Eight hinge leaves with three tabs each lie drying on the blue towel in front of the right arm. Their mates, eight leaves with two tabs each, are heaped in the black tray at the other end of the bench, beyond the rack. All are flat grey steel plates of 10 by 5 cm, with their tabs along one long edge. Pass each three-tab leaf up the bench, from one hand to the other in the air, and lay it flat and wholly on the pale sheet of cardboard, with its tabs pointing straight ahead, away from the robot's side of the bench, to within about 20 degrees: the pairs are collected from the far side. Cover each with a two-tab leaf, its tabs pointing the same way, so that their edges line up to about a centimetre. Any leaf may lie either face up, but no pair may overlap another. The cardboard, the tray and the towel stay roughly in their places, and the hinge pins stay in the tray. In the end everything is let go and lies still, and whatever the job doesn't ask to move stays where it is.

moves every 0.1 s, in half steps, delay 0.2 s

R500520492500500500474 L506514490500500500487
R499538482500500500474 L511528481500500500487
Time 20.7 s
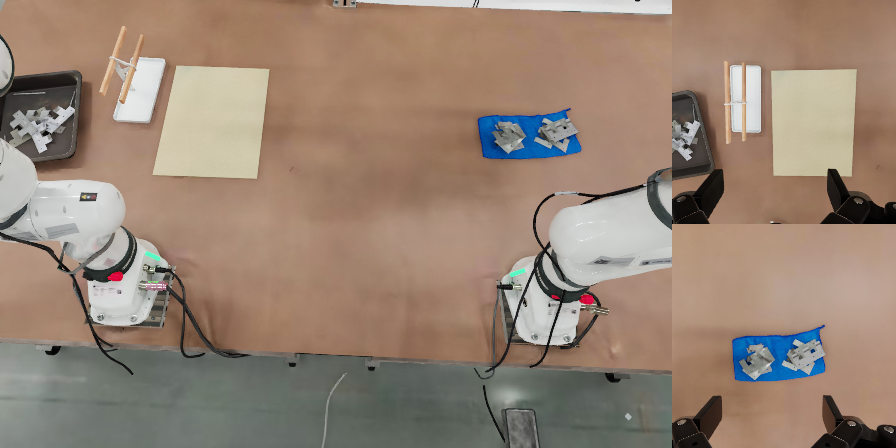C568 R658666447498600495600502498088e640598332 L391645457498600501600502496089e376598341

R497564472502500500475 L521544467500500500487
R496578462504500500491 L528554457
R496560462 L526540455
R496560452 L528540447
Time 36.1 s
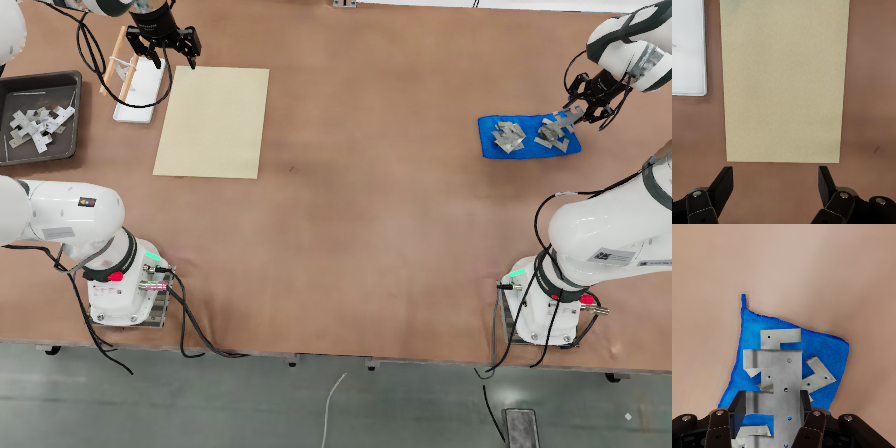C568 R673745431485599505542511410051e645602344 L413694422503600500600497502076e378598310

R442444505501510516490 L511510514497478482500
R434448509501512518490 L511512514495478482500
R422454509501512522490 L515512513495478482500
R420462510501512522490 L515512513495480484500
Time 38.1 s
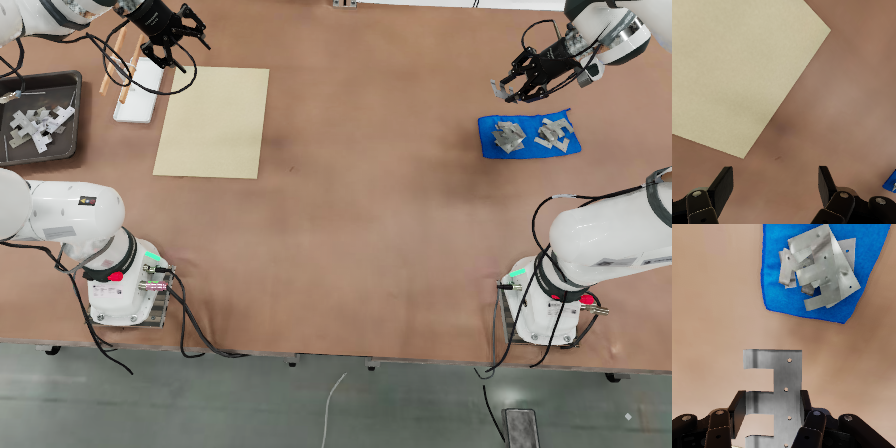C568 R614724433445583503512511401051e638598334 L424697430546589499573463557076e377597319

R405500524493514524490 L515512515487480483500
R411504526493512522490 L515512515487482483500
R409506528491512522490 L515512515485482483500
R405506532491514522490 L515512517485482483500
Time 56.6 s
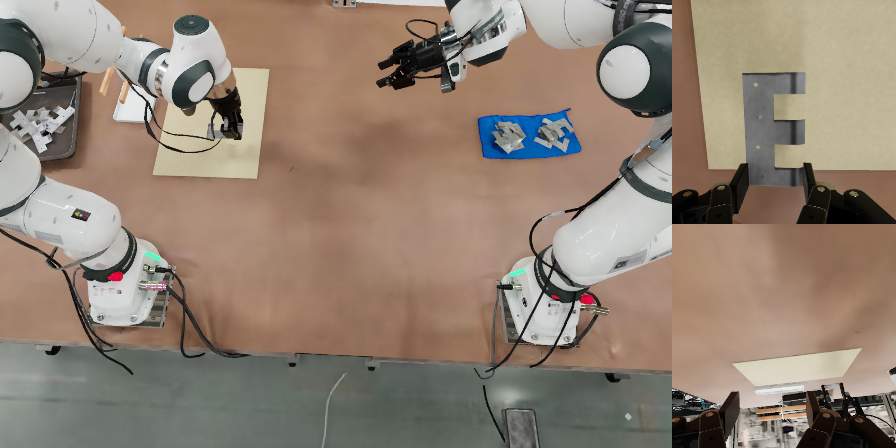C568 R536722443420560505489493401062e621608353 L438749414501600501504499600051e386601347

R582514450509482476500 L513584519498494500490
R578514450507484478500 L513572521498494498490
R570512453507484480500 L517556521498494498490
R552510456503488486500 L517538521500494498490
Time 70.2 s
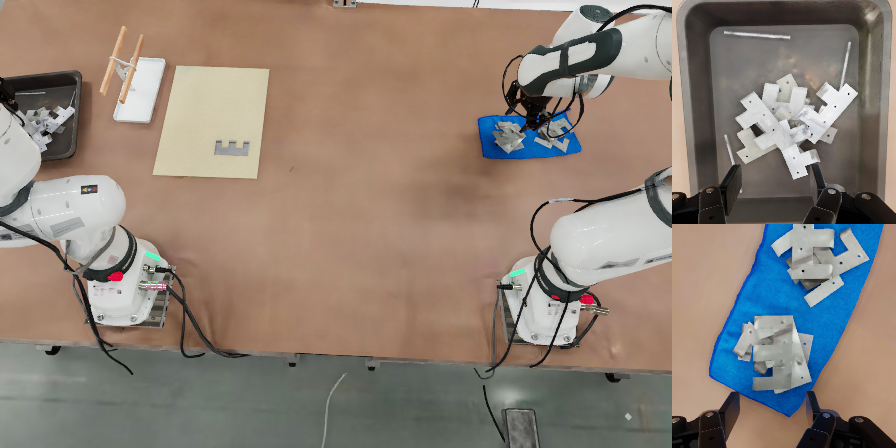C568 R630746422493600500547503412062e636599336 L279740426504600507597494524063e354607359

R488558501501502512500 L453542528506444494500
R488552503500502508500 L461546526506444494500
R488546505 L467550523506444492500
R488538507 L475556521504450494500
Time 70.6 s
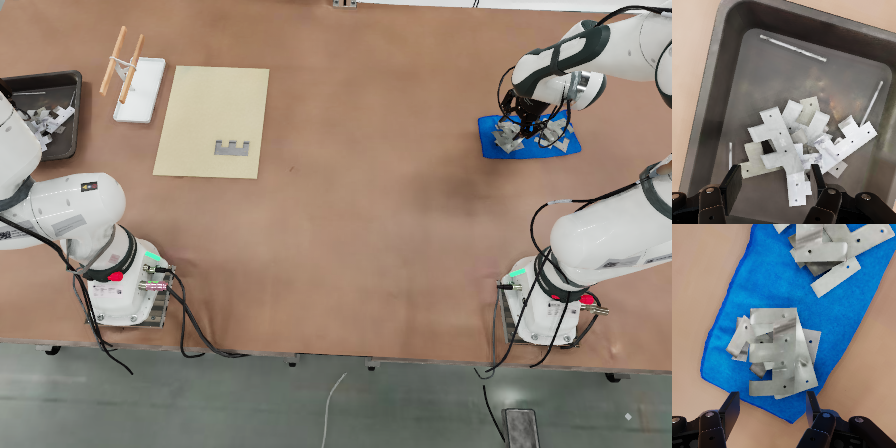C568 R629755421487599499546506412062e635602343 L273747429507599513587488548063e350613366

R490534508 L479560517504454494500
R492522510 L483542513502468498500
R492518510 L486538511500480500500
R493514512 L490532508500488502500
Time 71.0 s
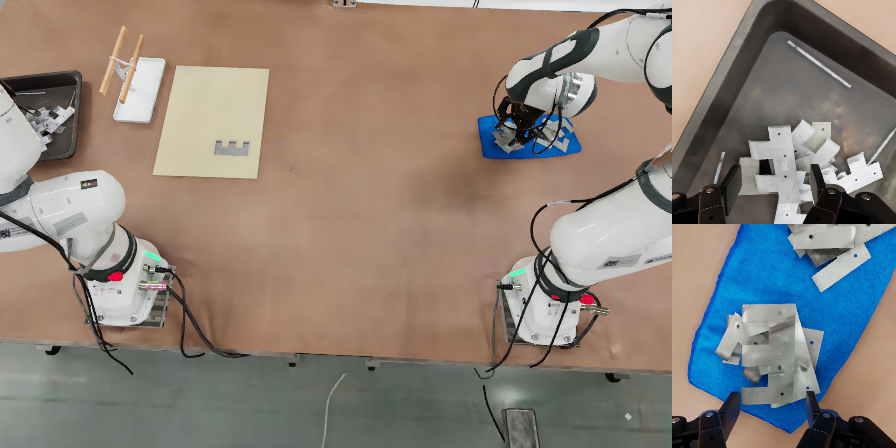C568 R629759421487599499546505412062e634603346 L272754432509598516576483563063e347617371

R493512512 L492530508500492504500
R493510512 L492522506500494504500
R492510510 L490520504498494504500
R494510510 L490516504500496504500
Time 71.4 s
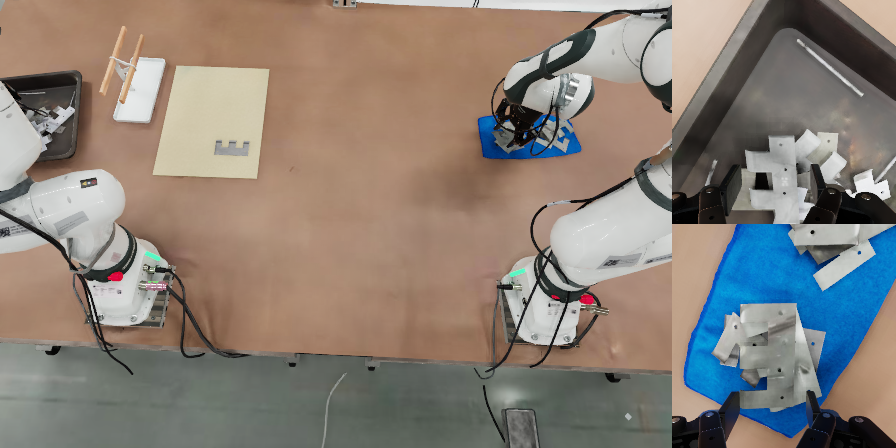C568 R628760421487599499546505412062e634604348 L272760433509598516574482565063e345620374

R494512510 L490516502500496504500
R494510510 L490514502
R494512510 L490514500
R492512510 L490514502
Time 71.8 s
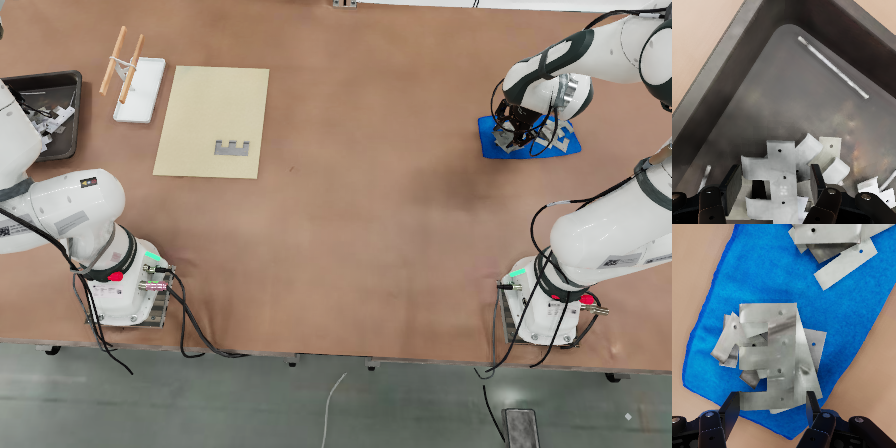C568 R628761421487599499546505412062e634604349 L272763433509598516573482566063e344622375

R492512510 L490512502
R492510510 L490510500
R493508512 L490506500
R495506512 L492502498
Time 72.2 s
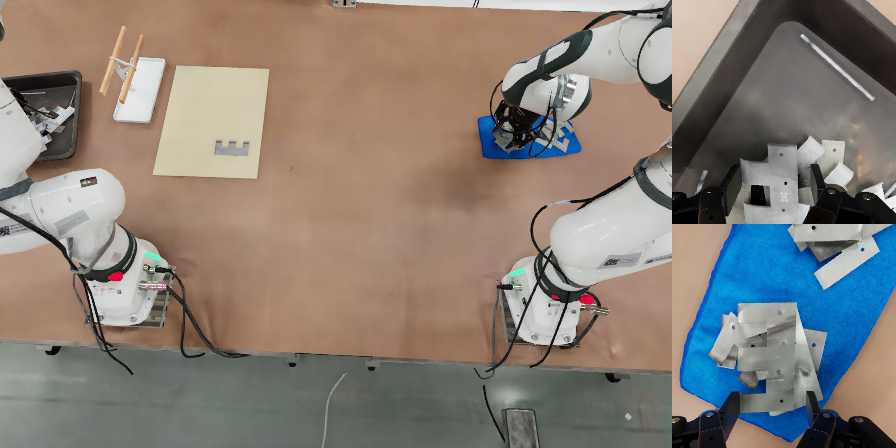C568 R628762421487599499546505412062e634604349 L272764434509598516573482566063e344623376

R495506512 L492500498
R494506510 L492500498
R494506510 L492500498
R494506510 L492500498
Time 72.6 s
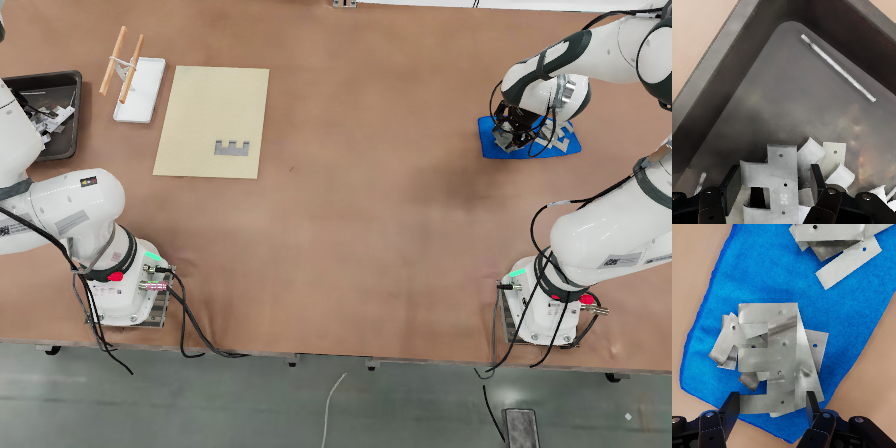C568 R628762421487599499546505412062e634605350 L272765434509598516573482566063e344623376

R494506510 L492500498
R494504510 L494500498
R494504508 L496500496
R496504506
R498502504
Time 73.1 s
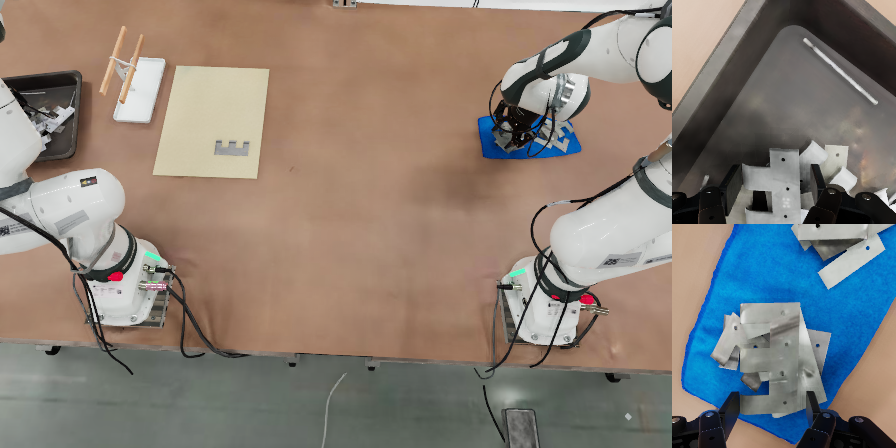C568 R628763422486599500546506411062e634605350 L271765434507598517573483567063e343623376

hold
hold
hold
hold
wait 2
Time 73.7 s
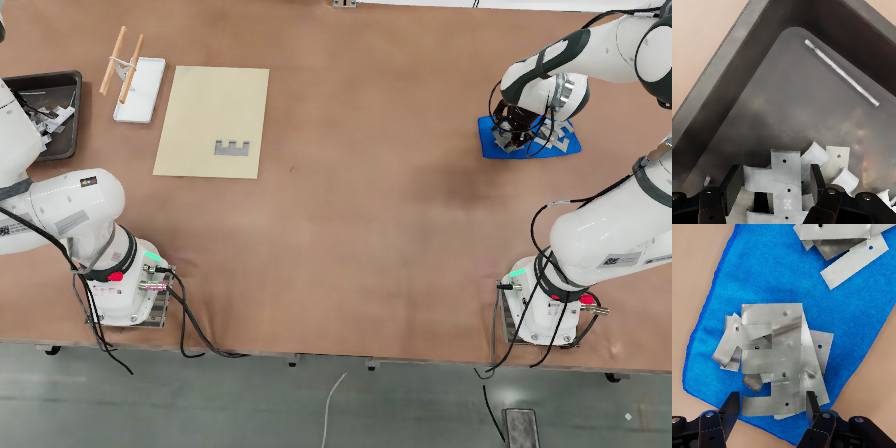C568 R628763422486599500546506411062e634605351 L271765434507598517573483567063e343623376

hold
hold
R500502500500500500469 L502500498498500500469
R500500500500500500469 L502500498498500500469
R500500500500500500470 L502500498498500500470
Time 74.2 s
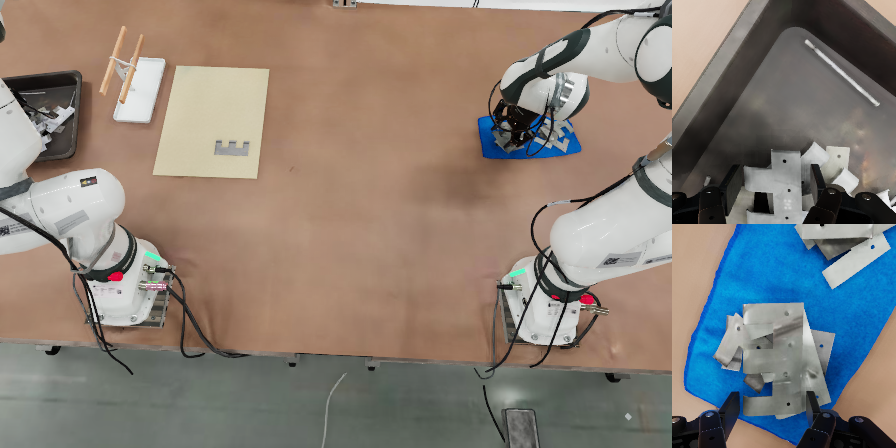C568 R628763422486599500546506411056e634605351 L271765434507598517573484567058e343623376

R500500500500500500481 L504500498498500500481
R500500500500500500481 L504500498498500500481
R500500500500500500481 L504500498498500500481
L504500498
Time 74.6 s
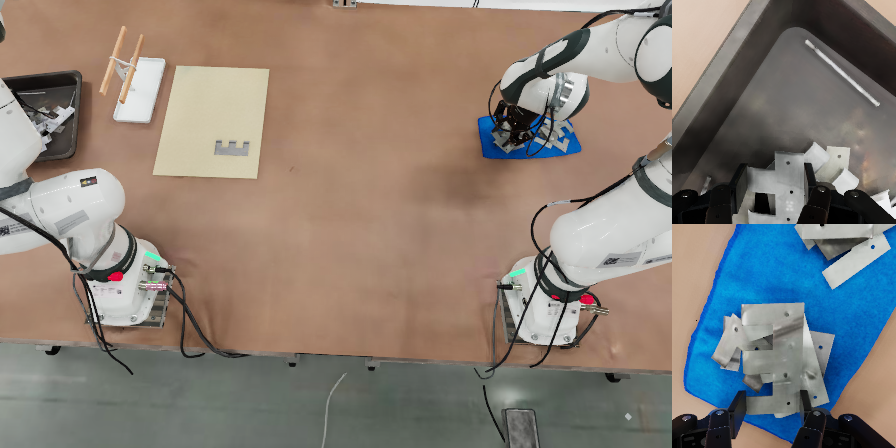C568 R628763422486599500546506411051e634605351 L271765434507598516573484567052e344623377

L504500498
L504500498
L504500498
R498488500 L502488498
R498478500 L502478498
R498460498 L502460498
R498442496 L504442498
R494422492 L510422498
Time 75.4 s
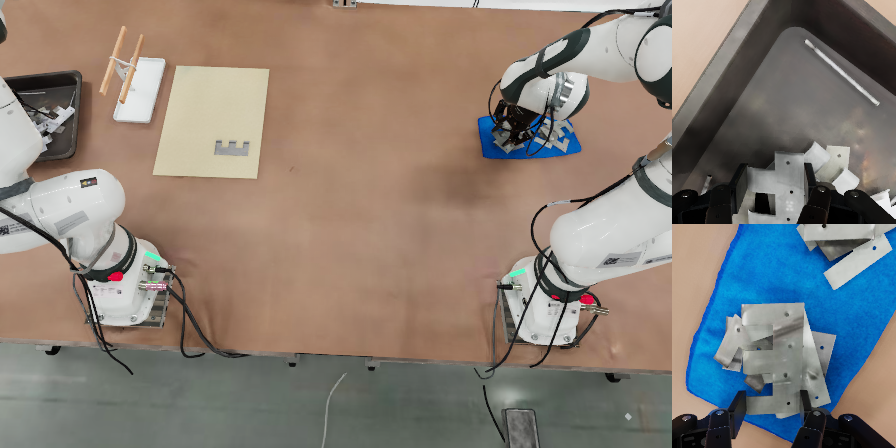C568 R627762423486599500546507411051e634605350 L271764434506599516573485567052e345623376

R491406488 L518406497
R487400485 L526400493
R483402481 L534402490
R487426479 L530428489
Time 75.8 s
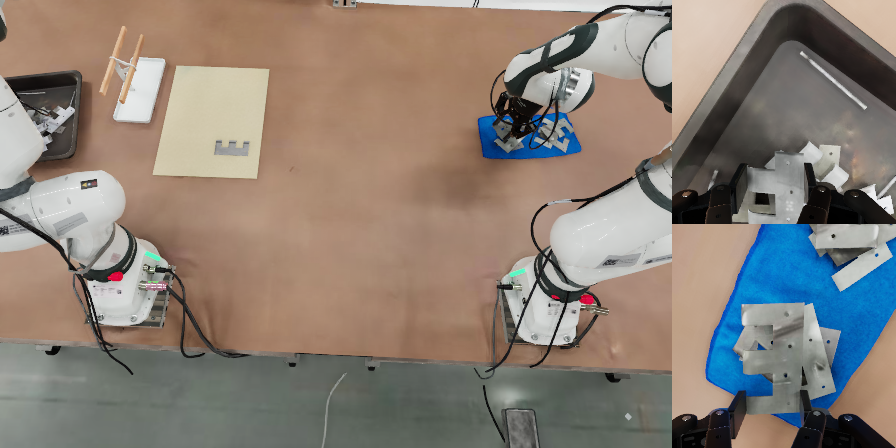C568 R626754425485599501547508412051e635603345 L271756435505599516573485567052e347619374

R493452476496502496490 L523452487
R499474474496502494490 L515470487
R503486472496502494490 L511480487
R505490474496502494490 L508482490
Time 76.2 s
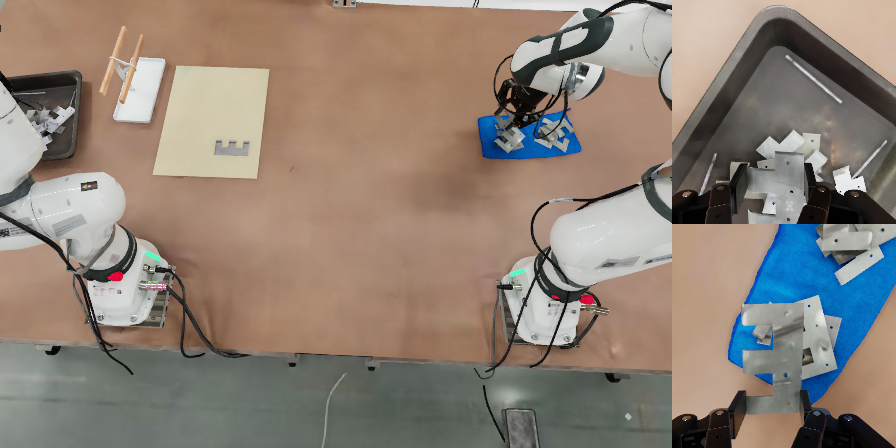C568 R624746425484599501547509412051e635600339 L273749435506598517573484567052e349615370

R505490474496504494490 L506480492
R505488476496504494490 L506478494
R505488476496504496490 L506478494
R503488476496502496490 L506478494
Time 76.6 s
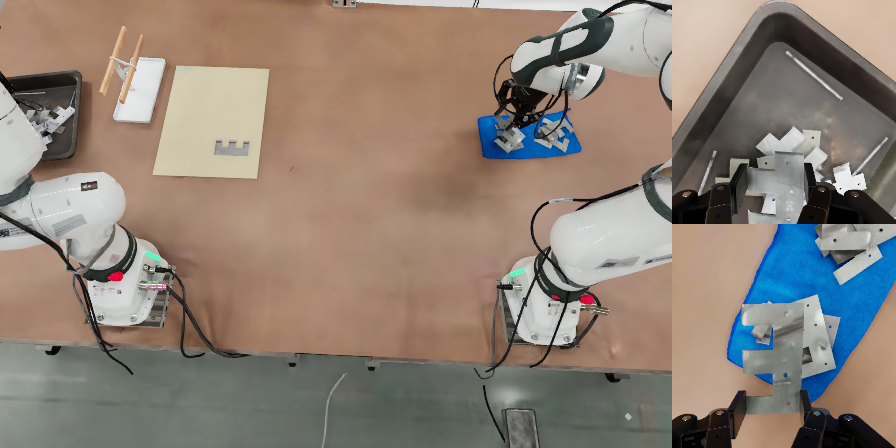C568 R624746425484599501547508412051e635600338 L274749435506598517573484567052e350615370

R503488476496502496490 L504478494
R503488476496502496490 L504478494
R503488476496502496490 L506480494
R503488476496502496490 L506482494
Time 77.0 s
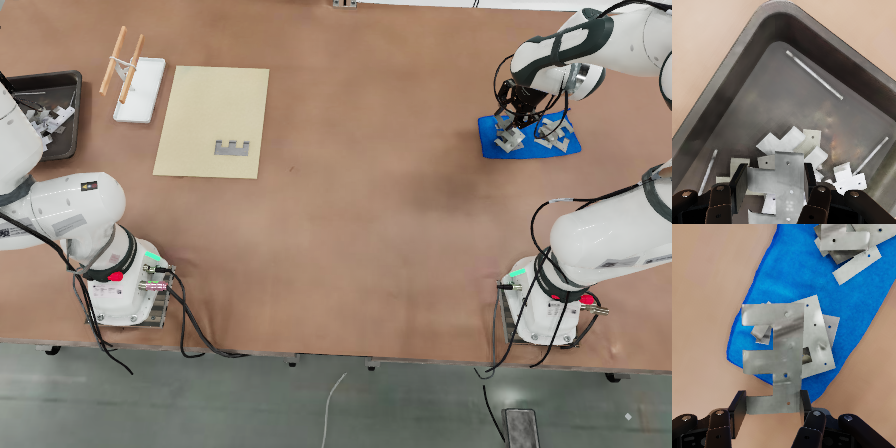C568 R624746425484599501547508412051e635600338 L274749434506599516573485567052e350615370

R503488480 L506484494
R501486484 L504484494
R500488490 L504484494
R502492492 L504484496
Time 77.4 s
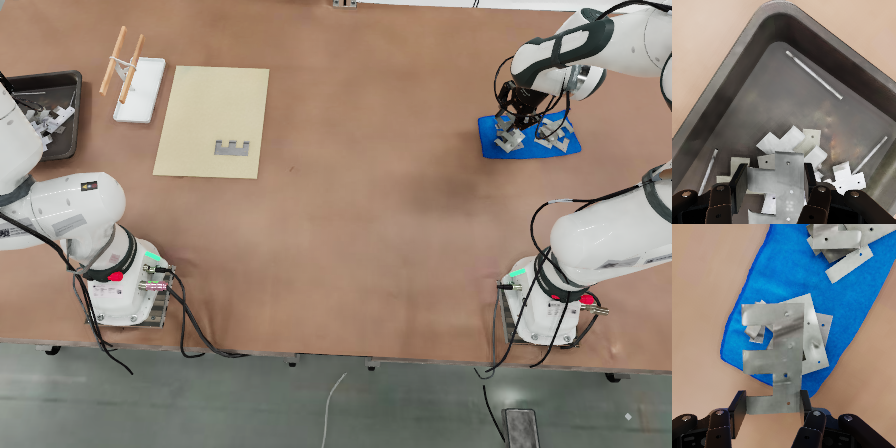C568 R624746423486599499547506412051e635600337 L274749434506599516573485567052e350614369

R502494494 L504486496
R502496496 L504488496
R502496496 L504490496
R502496498 L502490496
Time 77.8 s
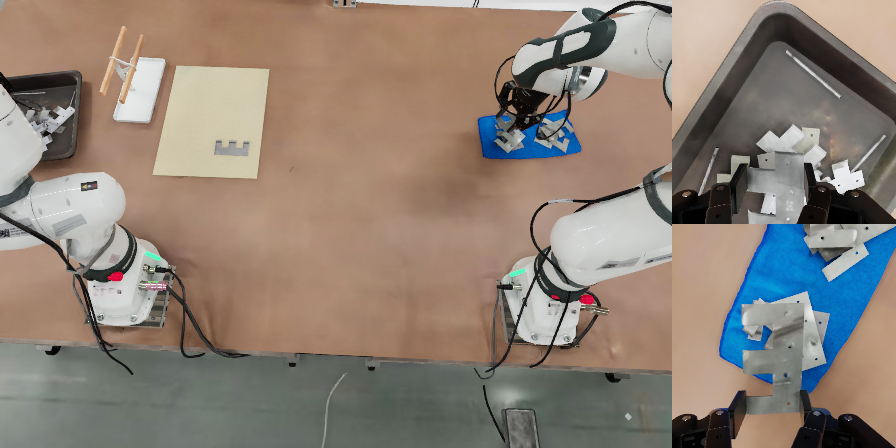C568 R624745423486599499547506412051e635599336 L274748434506599516573485567052e350614369

R502496498 L502490498
R502496498 L500492498
R502496498 L500496498
R502496498
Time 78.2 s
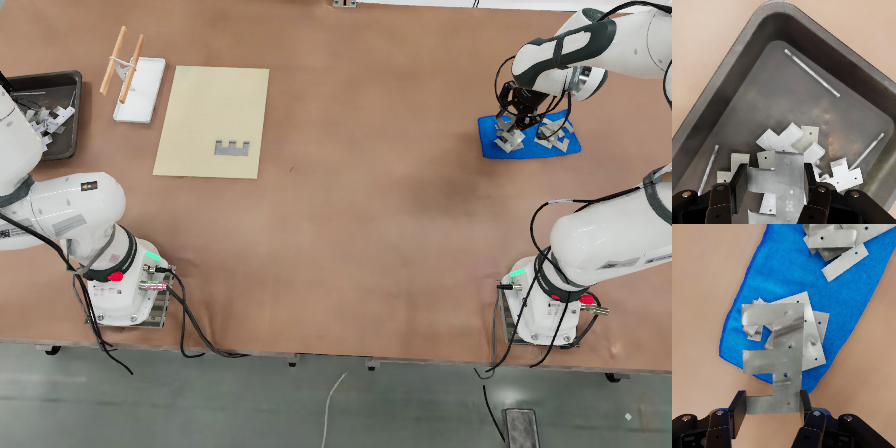C568 R624745423486599499546506412051e635599336 L274747434507599516573484567052e350614368

R500496498
R500496498
hold
hold
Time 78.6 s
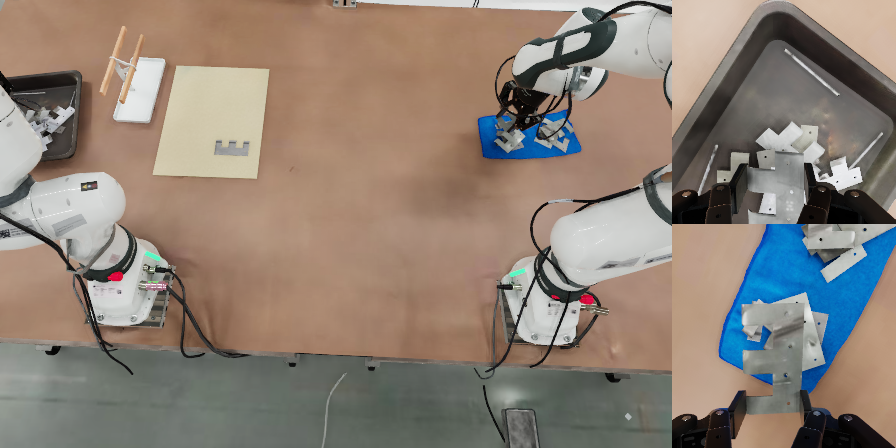C568 R624745422486599499546506412051e635599336 L274747434507599516573484567052e350613368

hold
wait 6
R490492500500504504490 L528488499502512502490
R482484501500506508490 L552476496502522504490
R472474501499508512490 L576464493502532506490
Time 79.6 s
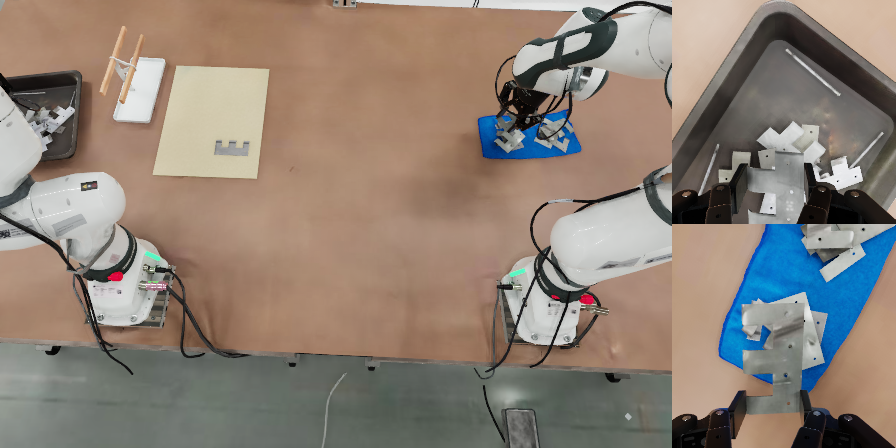C568 R624745422486599499546506411051e635599335 L275747433507599515573485566052e351612366

R464468502499512516490 L590456490504536508490
R464470504499512516490 L582460490506534508490
R460466508501512518490 L584460488506534508490
R456464508499512520490 L581462486506536508490
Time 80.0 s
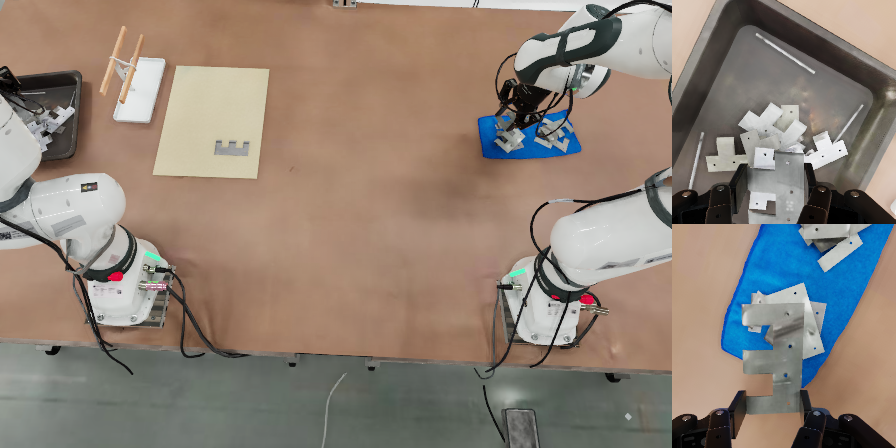C568 R622741421482598499542507410051e635598333 L286741433508599514583486555052e354608360

R456468510499512520490 L574466489504534508490
R450466512499512522490 L578464491506536508490
R445464516499514524490 L580464492506538508490
R447466518499512522490 L574466493506534508490
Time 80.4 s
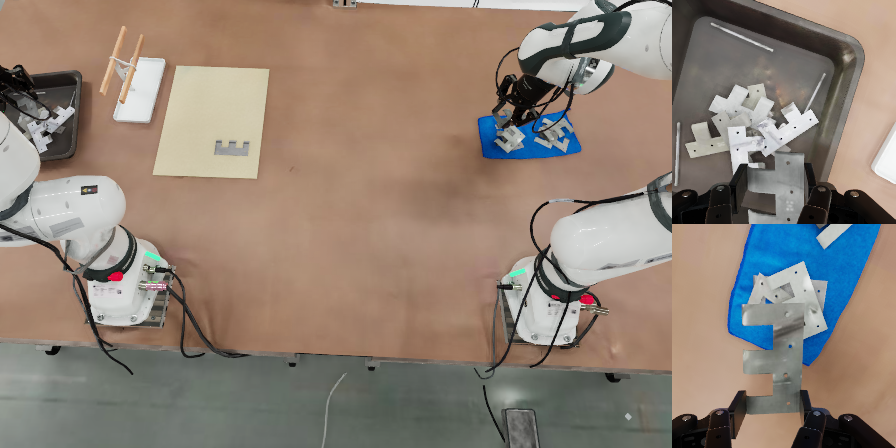C568 R617737421475597499536508407051e636597329 L297736431508599513591487540052e358602350

R443468523499512524490 L578466493506534508490
R439468525499512524490 L582464494508536508490
R441474525499512524490 L576468495508534508490
R439474527497512524490 L580468496508534506490
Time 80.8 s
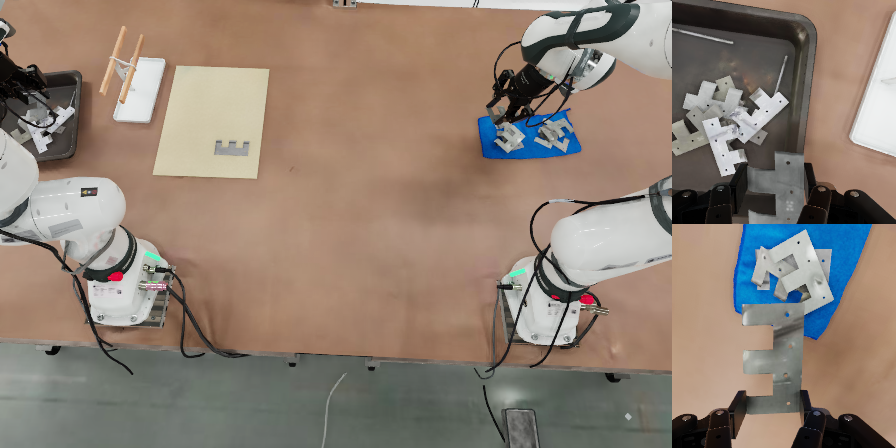C568 R610732421465594499529510405051e636597327 L309731429507599511597490523052e362599341

R435476527497512524490 L584470494508536506490
R439478529499510524490 L576472497506534506490
R437480531497512524490 L582474494506536506490
R435482531497512524490 L586474494506536504490
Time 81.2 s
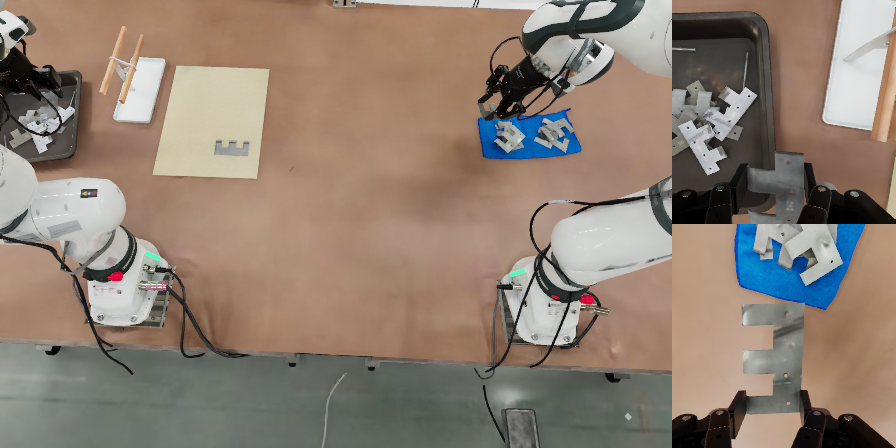C568 R602729422456590499522510403051e636597327 L321727427506599512600493506052e364597331

R439486531497512522490 L582476494506534504490
R435490535497512522490 L586478492504536502490
R434492537495512524490 L590478492504538502490
R438496537495510522490 L584480492504534502490
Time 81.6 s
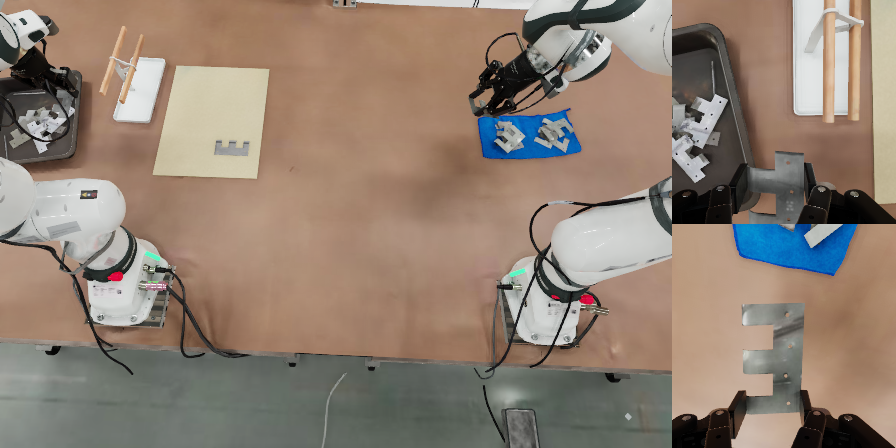C568 R595725423448585500515509402051e635597327 L333724426505599512599496490052e366597323

R436500541495512522490 L588484492504536502490
R434504543493512524490 L592486490502538502490
R436508543493512522490 L586488490502534502490
R436508545493510522490 L590490492502536502490
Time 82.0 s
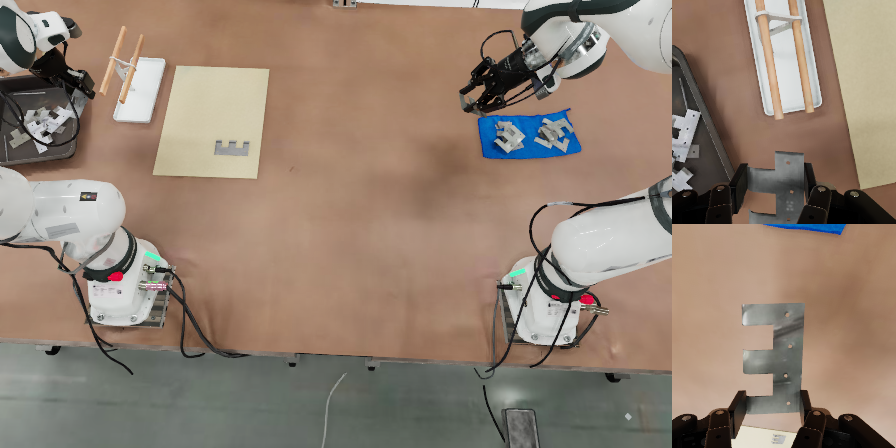C568 R586722424440580500509507401051e635597328 L345722425505599512596498472052e368597317

R434508547493512522490 L594494492504538502490
R438508545495510522490 L586496492504534502490
R434510545493510522490 L590500492504536502490
R432508545493512524490 L592502494504538502490
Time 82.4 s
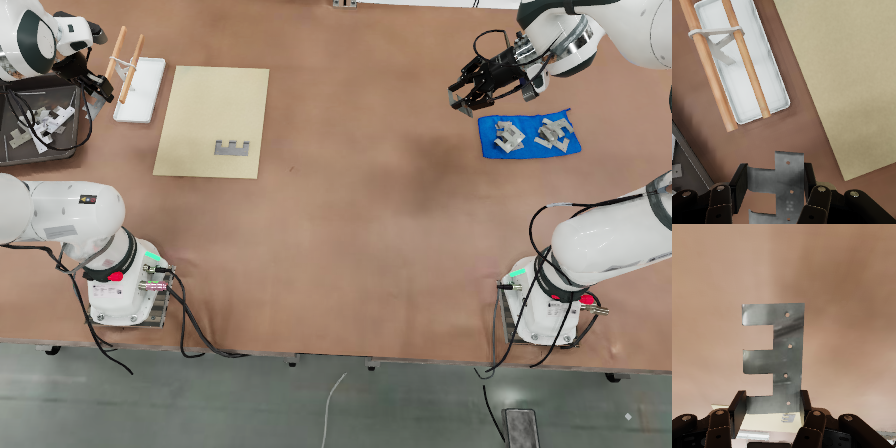C568 R578721425432573500503502400051e633598332 L360722423505599511589501455052e369597312

R438510545495510522490 L584504496504536500490
R436510547493510522490 L588508498504536500490
R434510547493510524490 L590512500504538500490
R438510547495510522490 L586512502506534500490
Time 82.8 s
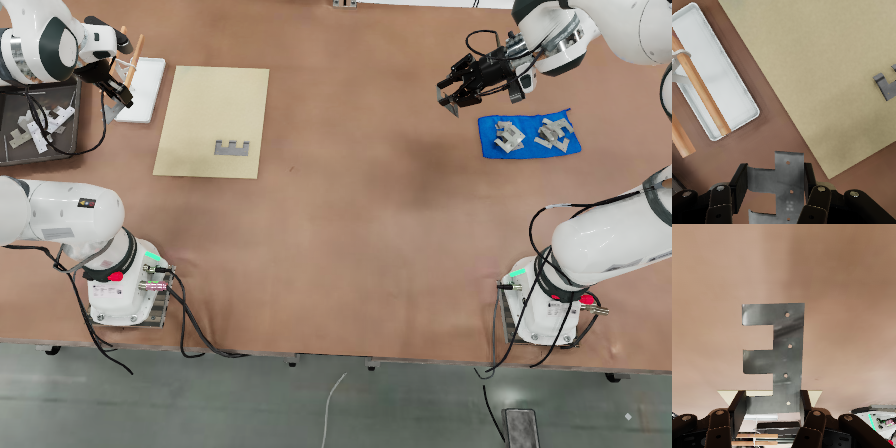C568 R569720427425566500498497400051e632599336 L372723420504599509580502440052e369598311

R436512547493510522490 L590518502506536500490
R434512547493510524490 L592524502504536500490
R438512547493510522490 L586524502504534500490
R436512547493512522490 L588532504504534500490
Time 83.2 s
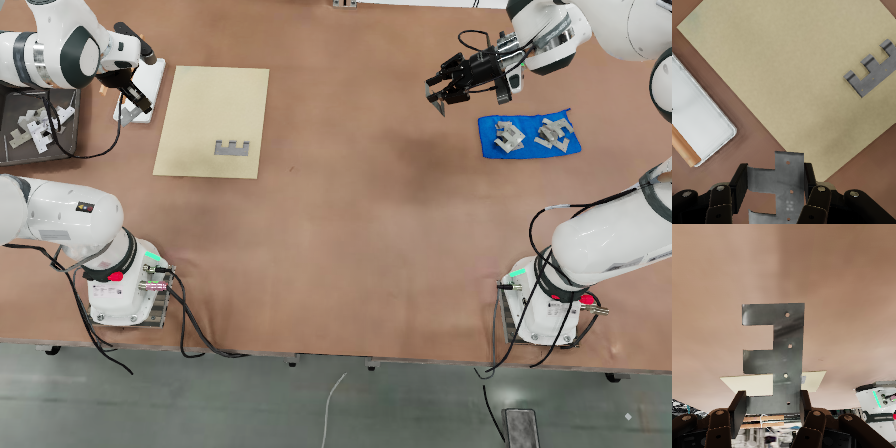C568 R562719429420559499495492400051e631600340 L383725419504599510570504428052e368597311

R434512549493512522490 L592538506502536500490
R438512547493510522490 L584540508500534500490
R436512547493510522490 L588548508500536500490
R434512549491512524490 L593552510500538500490
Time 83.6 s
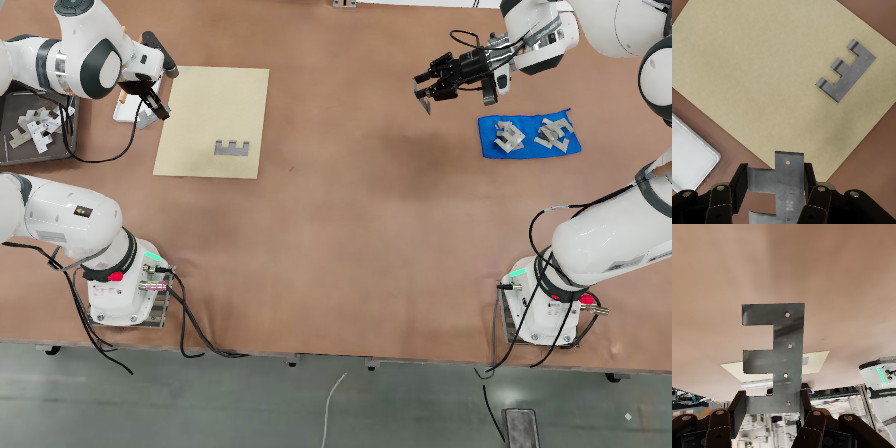C568 R554717430414552500493487401051e629602344 L394728416504599511556507418052e369597314

R438512549491512522490 L587552510500534498490
R436514547491510522490 L591556510498534498490
R434514549489510525490 L595558510498536500490
R438514549489512523490 L589552512498532500490
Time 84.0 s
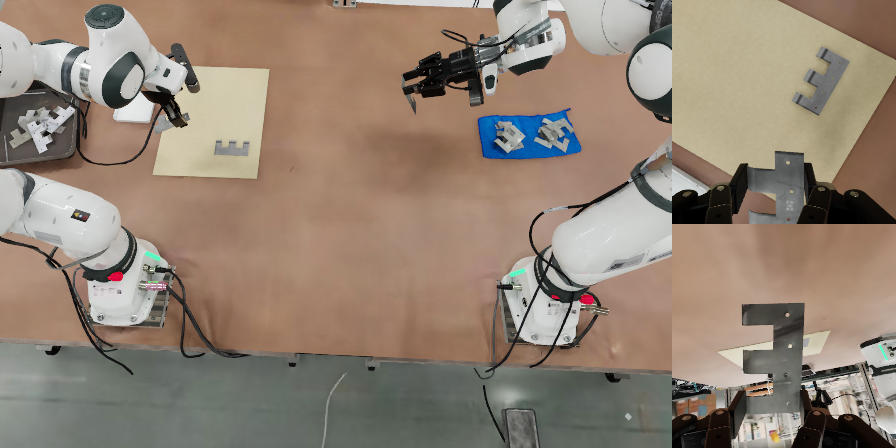C568 R547716432410543500491481402051e627604348 L405734415504599511541508409052e371597320

R436514549489512523490 L593556514498534500490
R434514549487512523490 L595560516498536500490
R440512547487512523490 L589558518498534500490
R436512549487512523490 L589564518498534500490
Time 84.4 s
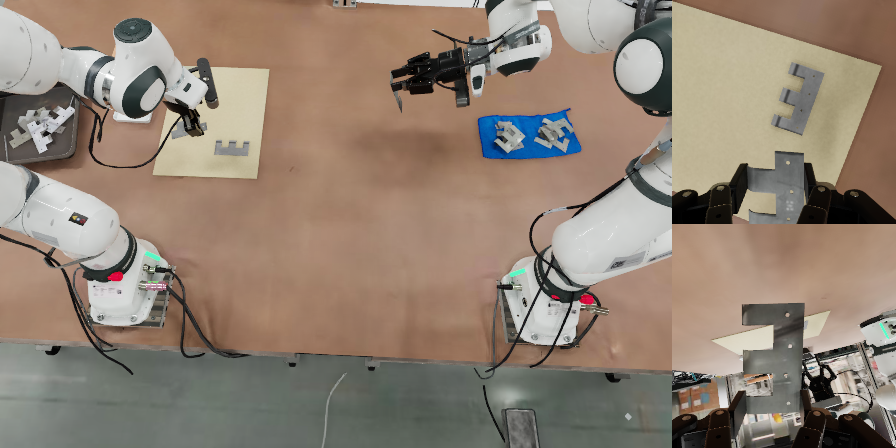C568 R538715434406533499492474404051e625608354 L417741413504599510523509403052e376597329

R434512551485512525490 L591570518498536500490
R444514549487510521490 L575562519498530500490
R442516549487510521490 L571568519498528500490
R438516551485512523490 L567574519498528500490
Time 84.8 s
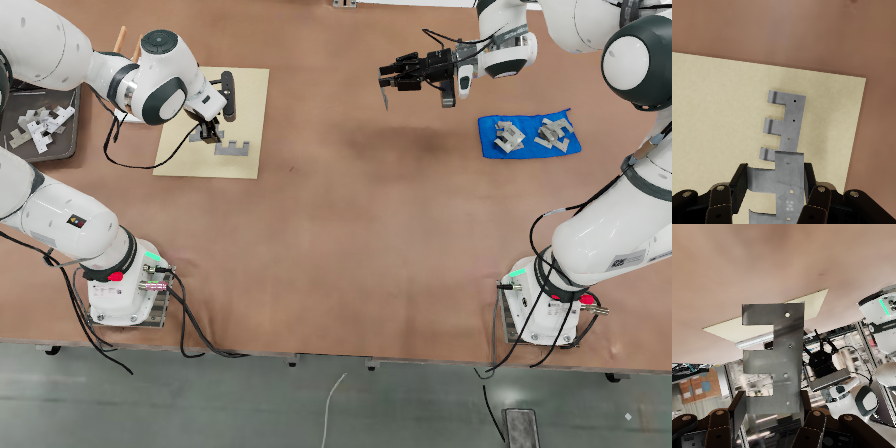C568 R530714436403524499493468406051e624611358 L427748412504599509507509401052e381598338

R434514551485512525490 L557580519498520500490
R436516549485510525490 L549584518498514500490
R452518546489510519490 L537568518498506498490
R456518548489510517490 L527560519
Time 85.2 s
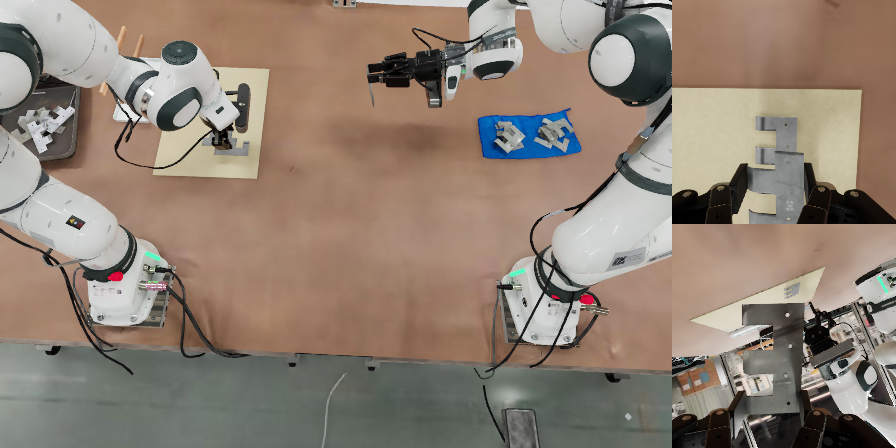C568 R522712437401515498496461408051e622614363 L432756412505600508496508400052e386601347

R458516548489512517490 L521552521
R464514546491512514490 L517542519
R464516544491510514490 L515536519
R468518541491510514490 L515534519
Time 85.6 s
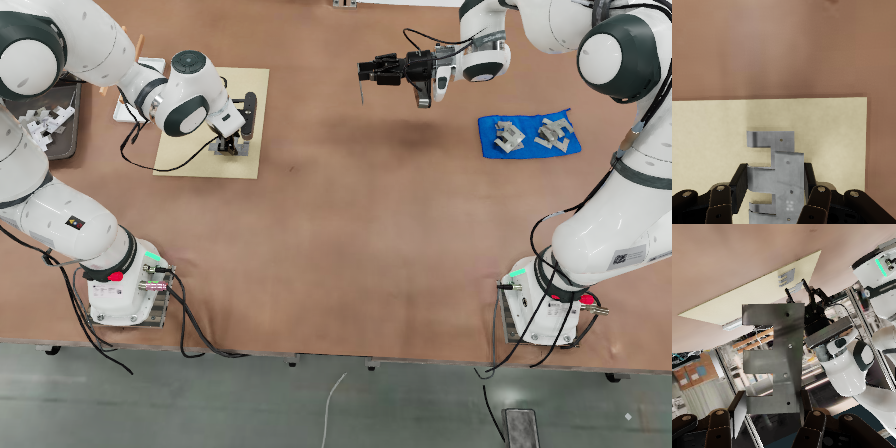C568 R517712439400510498497458409051e620618366 L434761412505600508495508400052e389603352

R470518543491510514490 L515532519
R474520543493510512490 L515530519
R474520541493510512490 L515528517
R474518541493512512490 L513528517
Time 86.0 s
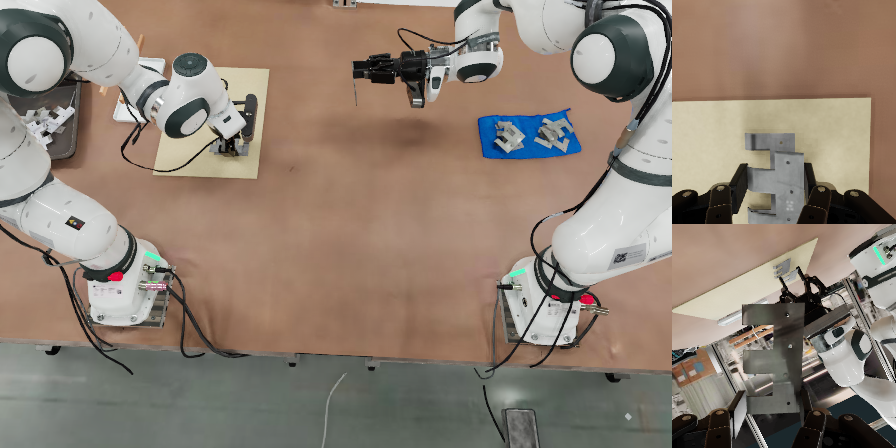C568 R515712439400506498499456410051e620619368 L434762412505600508495508400052e390604354

R474518541491512512490 L513528517
R478518539492510510490 L513528517
R484520539494510508490 L513526517
R488520539496510506490 L515524517
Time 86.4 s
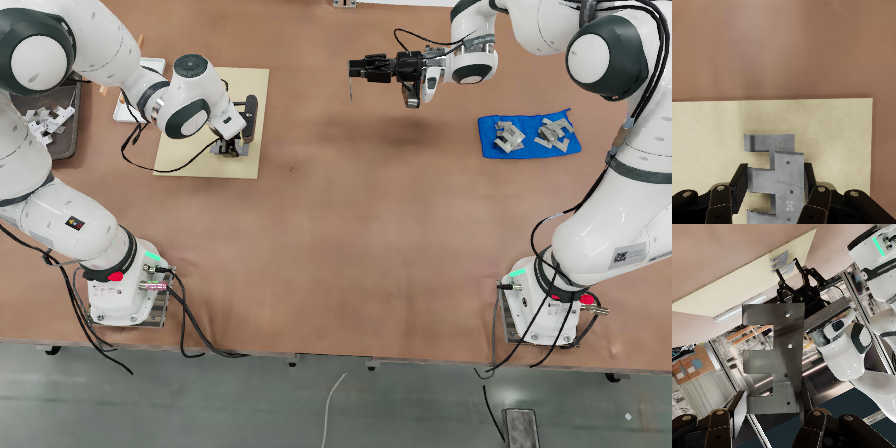C568 R512711440400503498500454411051e619621369 L434763412505600507495508400052e391604355

R492520538496510506490 L515524519
R492520536496510506490 L515522519
R492520536496510506490 L513522517
R492522534496510506490 L513522517
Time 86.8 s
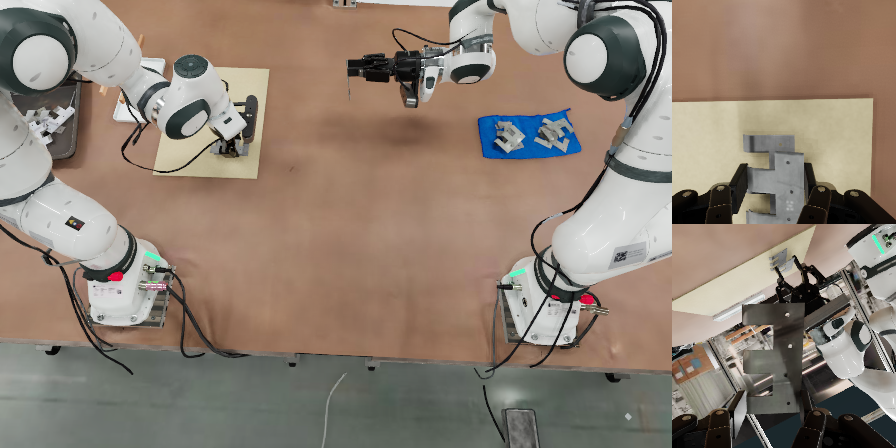C568 R512711440400503498501453412051e619622370 L434763412505600508495508400052e391605355

R492522534496510506490 L513524517
R492522534494510504490 L513524517
R492522536496510504490 L513524517
R492522536496510504490 L513522517
R492522534496510504490 L513522517
R494524534496510504490 L511522514
R494524534496510504490 L508520510
R494524534496510504490 L506518510
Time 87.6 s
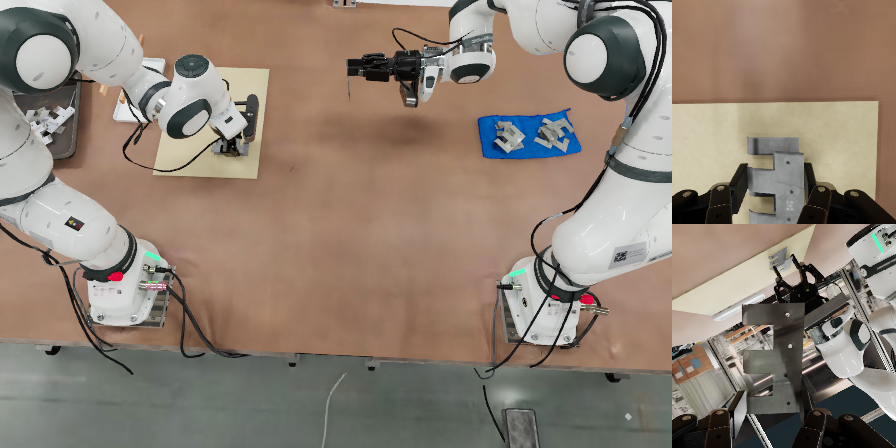C568 R512711440400503498501453412051e619622370 L435764413506600508496508400052e392605356

R494524534496510504490 L506516508
R494524534496510504490 L504512506
R493522530496510504490 L504506504
R495520524498508502490 L502504504
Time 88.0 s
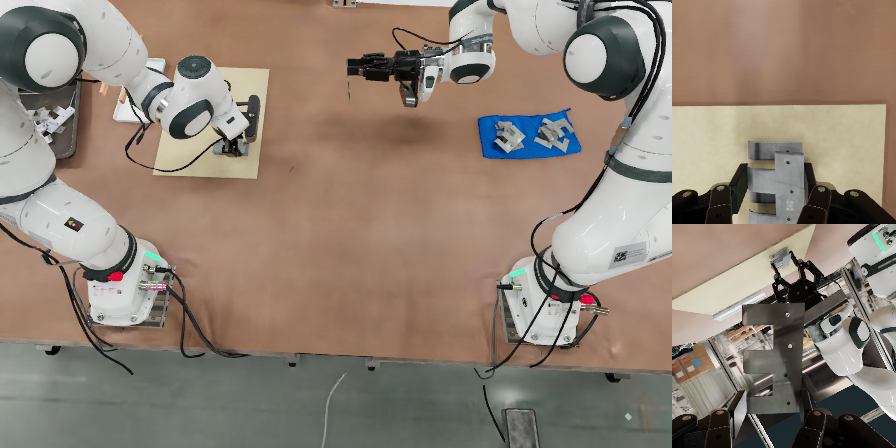C568 R511712442400501500499452412051e619623371 L435765414505600508496508400052e393606358

R497512514
R498504510
R500500508
R500498506
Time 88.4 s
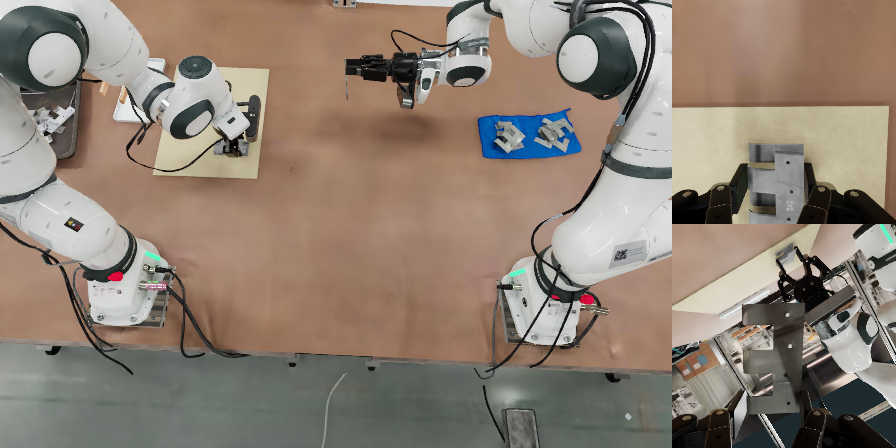C568 R511714444400500501499451413051e618625373 L435765414506600508496508400052e393607358

R502500506
R502500504
R502500504
R502500504
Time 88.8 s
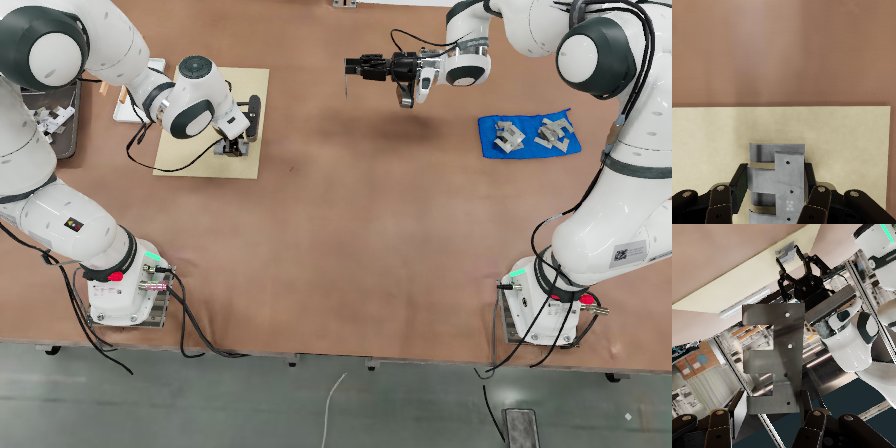C568 R510714444400500501499451413051e618625373 L435766414505600508496508400052e393607358

R502500504
R502502504
R502500504
R504498502
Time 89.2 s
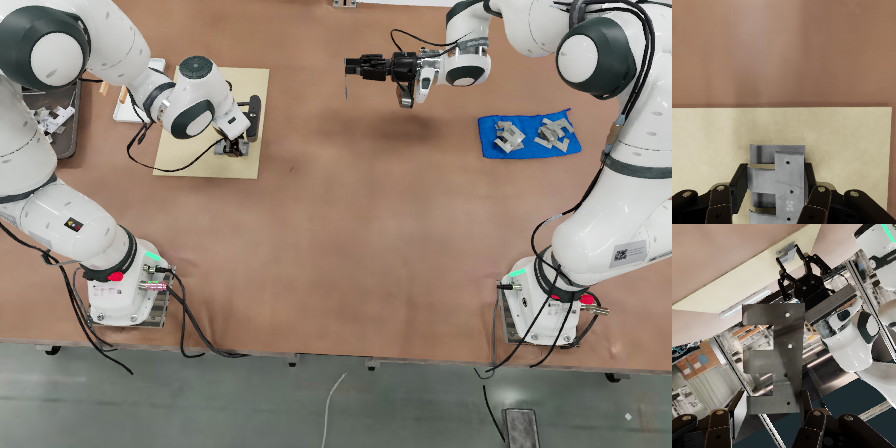C568 R510714444400501502498451413051e618625373 L435766414505600508496508400052e393607359

R504498502
R504498502
L500498498500500500525
L500498498500500500525
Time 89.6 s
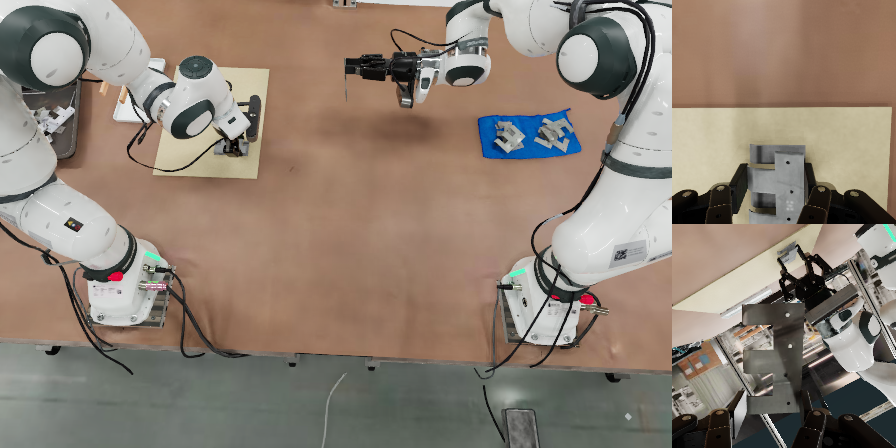C568 R510714445400501502498451413051e618625373 L435766414505600508496508400052e393607359

L500498498500500500525
L500498500500500500516
hold
hold
